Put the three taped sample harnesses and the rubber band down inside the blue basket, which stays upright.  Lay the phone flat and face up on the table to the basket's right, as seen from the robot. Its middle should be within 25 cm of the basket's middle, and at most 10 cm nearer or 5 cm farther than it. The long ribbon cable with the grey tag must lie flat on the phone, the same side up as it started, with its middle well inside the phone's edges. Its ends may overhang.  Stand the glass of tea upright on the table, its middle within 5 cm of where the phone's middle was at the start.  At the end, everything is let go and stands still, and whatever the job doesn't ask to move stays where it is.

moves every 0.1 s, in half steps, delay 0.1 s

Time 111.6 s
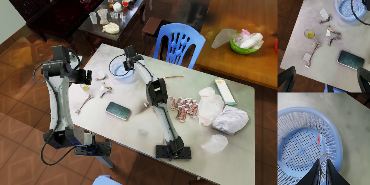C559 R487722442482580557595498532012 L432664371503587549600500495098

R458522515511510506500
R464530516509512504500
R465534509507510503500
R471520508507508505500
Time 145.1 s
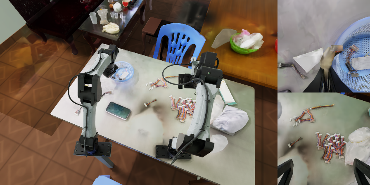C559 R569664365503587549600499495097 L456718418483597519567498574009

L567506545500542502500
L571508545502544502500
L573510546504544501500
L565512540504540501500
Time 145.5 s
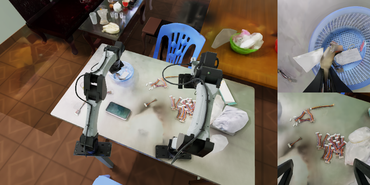C559 R569664365503587549600499495097 L465716426486596524579496561009

L567526539504542501500
L570538541506544501500
L563540536504540501500
L550556522501536504500
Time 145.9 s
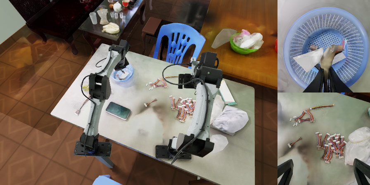C559 R569664365503587549600499495097 L474718433492595531589493546009

L538564517499532504500
L528568508495528505500
L524578497489526506500
L521572492489522504500
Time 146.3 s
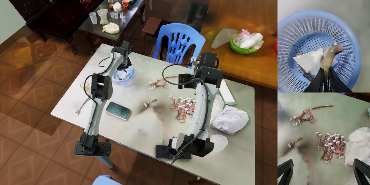C559 R569664365503587549600499495097 L478723438495593535593492535009

L520564490489518504500
L518556488489514504500
L516554490489510504500
L516550490490510502500
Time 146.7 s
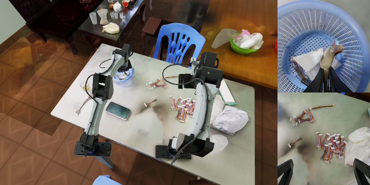C559 R569664365503587549600499495097 L479729438495595532595494531009

L517540494492508502500
L517534494494508501500
L516536497494508501500
L515534495494508501500
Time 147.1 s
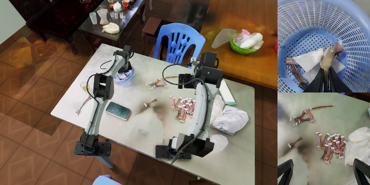C559 R569664365503587549600499495097 L479733437495595530595496531009

L515526495494508501500
L516520497496508501500
L516516497498508500500
L516518497498508500500
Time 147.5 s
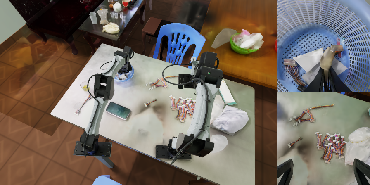C559 R569664365503587549600499495097 L479734437494596528595496531009

L515518495496508501500
L513518495496508501500
L510514498
L506506499
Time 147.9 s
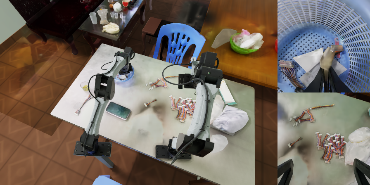C559 R569664365503587549600499495097 L480736437495596527596497528009

L504504499
L504504499
L502504500
L500504498
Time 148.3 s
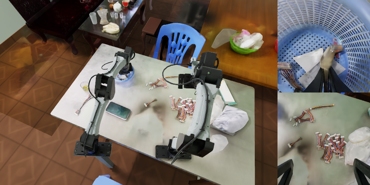C559 R569664365503587549600499495097 L481736437495596528596497527009

L499504496
L499504496
L499504496
L498504498
L498504498
L500504498
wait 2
L500500498500500500514
L500496498500500500513
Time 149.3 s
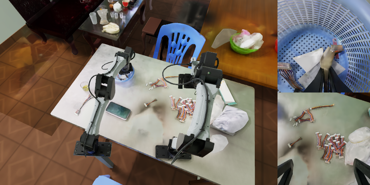C559 R569664365503587549600499495097 L481736437495596528596497527012

L498476498506498499507
L494456499510498498500
L491422496512504498500
L490386492512510498500
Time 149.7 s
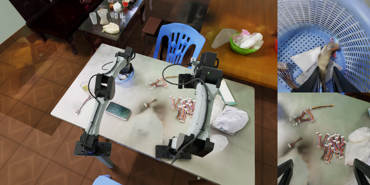C559 R569664365503587549600499495097 L481736436496596528596496526022

L475374477508522500500
L461364469510532500500
L461376469510532500500
L447406460506532501504
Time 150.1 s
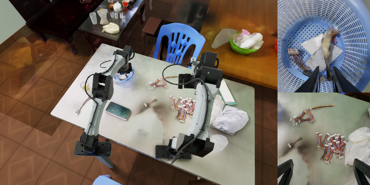C559 R569664365503587549600499495097 L480727431498597525599498515022

L438440449502534502500
L440456449502534502500
L442454449506536499500
L442452447510538498500
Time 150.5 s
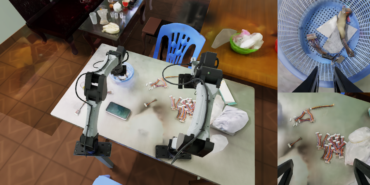C559 R569664365503587549600499495097 L471725421500598520600500500025

L444450446512538498500
L444452444512540498506
L443458442512542498506
L446462446512540498500
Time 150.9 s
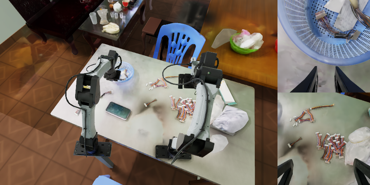C559 R569664365503587549600499495097 L463725411504598518598499482029

L444464446512540498500
L446466446512540498500
L451468449512538500500
L465466468514530499500
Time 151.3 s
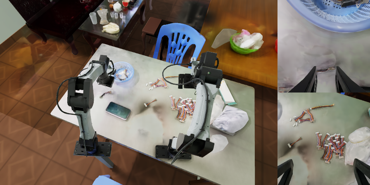C559 R569664365503587549600499495097 L454726401509599515593497464031

L475474479514526499500
L478484482514522497500
L478488480512518498500
L478484484512516498500
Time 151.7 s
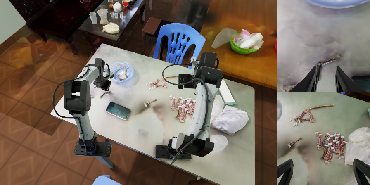C559 R569664365503587549600499495097 L450728396511598514588497452031

L482478491514512499500
L485474495516510499500
L485474495514510499500
L484476493514508497500
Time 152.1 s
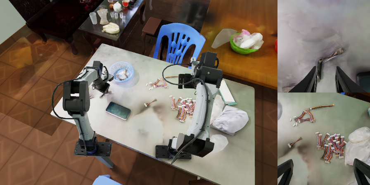C559 R569664365503587549600499495097 L448731393512599513585497447031

L485478495514508497500
L487474497514506497500
L490470500514504497500
L493466504514502499500
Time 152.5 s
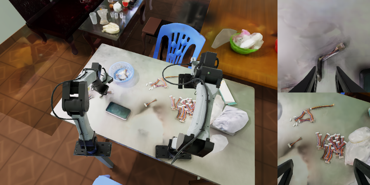C559 R569664365503587549600499495097 L447732391513598512582496443031

L493466506514500499500
L493466506514498499500
L493466506514498499500
L493470506512498498500
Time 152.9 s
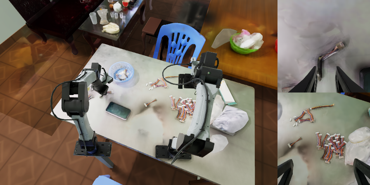C559 R569664365503587549600499495097 L447731391513598514582497443031

L495480503506498499500
L498494500
hold
hold
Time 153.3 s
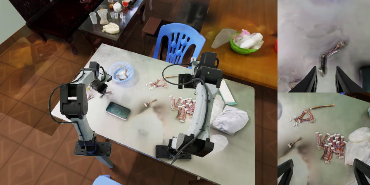C559 R569664365503587549600499495097 L446728392513597518582499443031

L498516502500514500500
L495530505500526500500
L495546503498538500500
L496560499496542501500
L501566494492534500500
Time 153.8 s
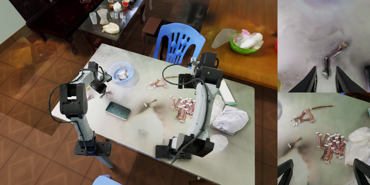C559 R569664365503587549600499495097 L445730394516597519575501434031

L502562491492524500500
L503550493494514499500
L501544494494508499500
L501536494494504499500
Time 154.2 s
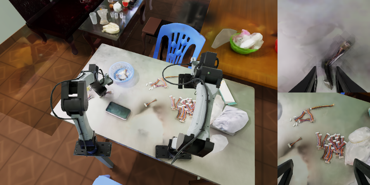C559 R569664365503587549600499495097 L445736394518597517567501426031

L501530494492502500500
L500526492492500500500
L501524494492500500500
L501524494492500500500
L501524494492500500495
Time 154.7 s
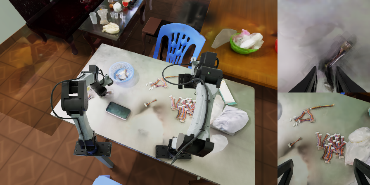C559 R569664365503587549600499495097 L445737393518597517566501425031

L501518496494500499495
L500510498498500498493
L502510498498500498495
L502508498
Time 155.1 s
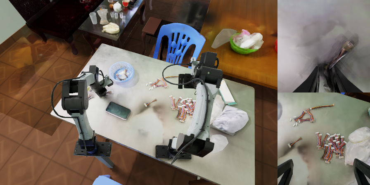C559 R569664365503587549600499495097 L445738393518597516566500425023

L503508495
L503508495
L503508495
L503508495496500499495
L503508495496500499495
L503508495498500498492
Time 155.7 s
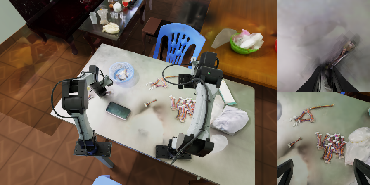C559 R569664365503587549600499495097 L445738393518597516566500425019

L503508495498500500492
L503508493496500499494
L503508493496500499495
L501508494496500501495
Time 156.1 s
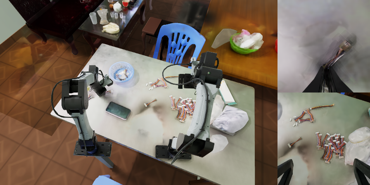C559 R569664365503587549600499495097 L445738394518597516567500425009

L503508495498500500495
L501508496498500500495
L500508492496500499495
L500488492496500499506
L503468493
L502428498
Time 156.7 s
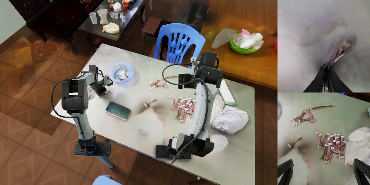C559 R569664365503587549600499495097 L445738393518597514566498425009

L500392512506500501500
L499398533517500503500
L498418537523500501500
L498440529521500502500
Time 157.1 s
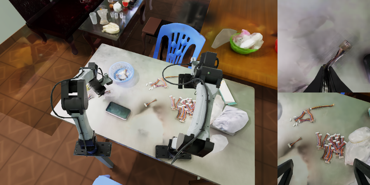C559 R569664365503587549600499495097 L445732390519598507566492426009

L498450521517500503500
L498450521517500503500
L498450521517500503500
L498454519517500503500
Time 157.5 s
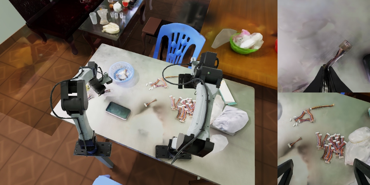C559 R569664365503587549600499495097 L445730391519598509566494425009

L499470513511500502500
L497488505
hold
hold
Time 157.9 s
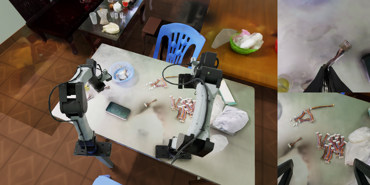C559 R569664365503587549600499495097 L445725393519597515566499425009

hold
hold
hold
L512492520500484500500
L526480537500468500500
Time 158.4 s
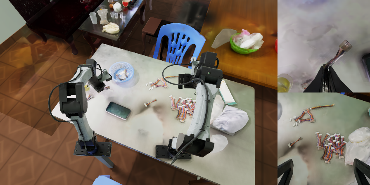C559 R569664365503587549600499495097 L445724393518597515567499426009

L540482557500454498500
L546498562495444497500
L545516560491438496500
L545520560491436496500
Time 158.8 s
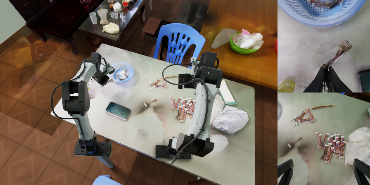C559 R569664365503587549600499495097 L451718403515596522579502438009

L544518562491434498500
L542518565493434497500
L542520565493432497500
L540522563493432497500
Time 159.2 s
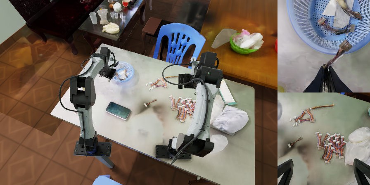C559 R569664365503587549600499495097 L459717415510596524593500462009

L540522565496432499500
L540522567496434499500
L540532567498434498500
L540544567502434498500
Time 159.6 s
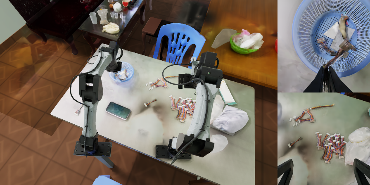C559 R569664365503587549600499495097 L467716426504597526600498490009

L529566551500440500500
L519576535498450500500
L508576521496460501500
L503564514496468503500
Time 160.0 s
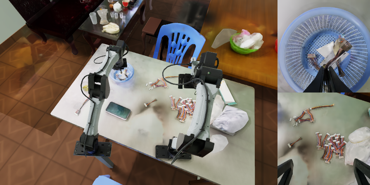C559 R569664365503587549600499495097 L473722435499596528599497515009

L502556508496478503500
L501552506496486503500
L502554502495492503500
L500558500493494504500
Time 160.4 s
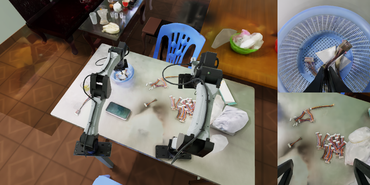C559 R569664365503587549600499495097 L473726436497596528597496524009

L500560500493496504500
L502558500495496503500
L502556500495496503500
L498556492491496506500
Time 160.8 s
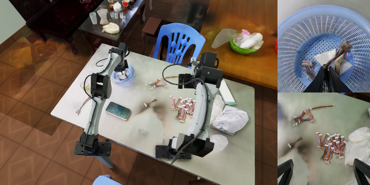C559 R569664365503587549600499495097 L473728437497596528597496525009

L498556488491496506500
L498554490491496506500
L500552488491496504500
L500548488491496504500
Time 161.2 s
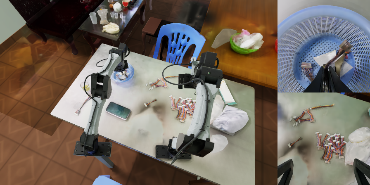C559 R569664365503587549600499495097 L473729438497596528597496525009

L500548488491496504500
L498542490491498504500
L498530492495498503500
L498512498
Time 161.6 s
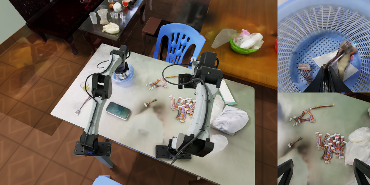C559 R569664365503587549600499495097 L473735436495597524596499526009

hold
L500496500
L500496500
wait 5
L500490500500500500514
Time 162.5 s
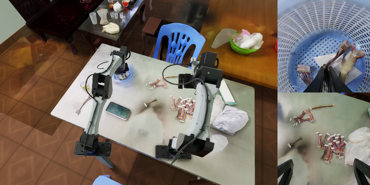C559 R569664365503587549600499495097 L473736436494597524596499527009

L500482500500500500513
L502464500505500497508
L504442507511500496500
L505414505513506495500
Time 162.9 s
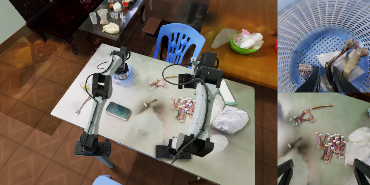C559 R569664365503587549600499495097 L473736435493597523596500527021

L504384501513512495500
L504378489512528498500
L507380486514542497500
L508402468510552498506
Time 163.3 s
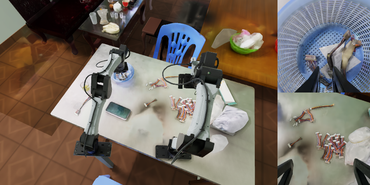C559 R569664365503587549600499495097 L472729433494597523598501522021

L507428456504558499506
L506452448500560500508
L506462448498562500506
L506466448500562500508
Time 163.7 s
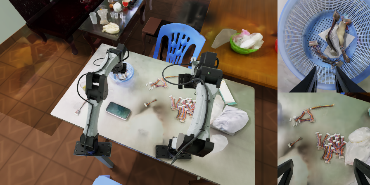C559 R569664365503587549600499495097 L472723425498597522600503497031

L506464450502562500506
L506462448504562497508
L508462449505562497506
L508464449505562495508
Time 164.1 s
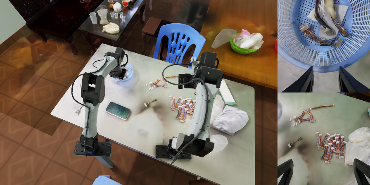C559 R569664365503587549600499495097 L472724415502598518595503470042

L508466449505562495506
L508470449505562495508
L508470449507562494506
L510470449507562494508
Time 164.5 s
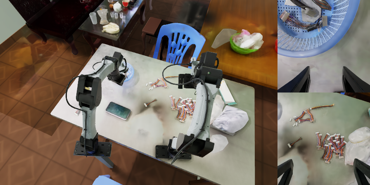C559 R569664365503587549600499495097 L471724405506599514584502445053

L510470449507564494506
L512472449507564494508
L512474449507564494506
L514474448505564495508
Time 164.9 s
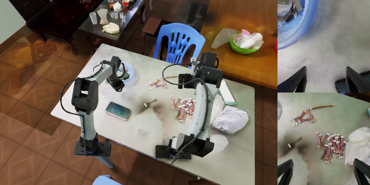C559 R569664365503587549600499495097 L470724395509599510565501424063

L514474450505564495506
L514476448505564493508
L513478444505564493506
L513480442505562493508
